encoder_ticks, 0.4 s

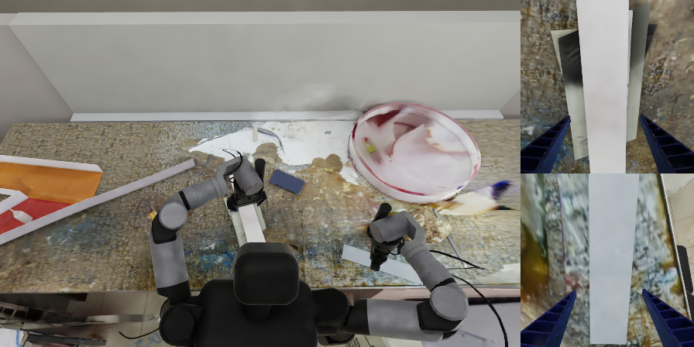R joints -83 -121 80 -119 -103 79 36, 230 -458 38, -5 -17 -98, -96 29 0, 85. L joints 61 178 93 -76 111 87 13, 422 38 96, 12 3 -99, 27 -96 0, 89. Camera -107 -7 1160, 55 -1 -84, -1 -100 0
1109,674,2958,694,881,2945,2460,85,2740,4073,3108,1185,3310,3035,2192,89

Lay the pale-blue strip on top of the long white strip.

1114,666,2966,705,879,2939,2461,84,2740,4073,3108,1185,3311,3034,2192,91
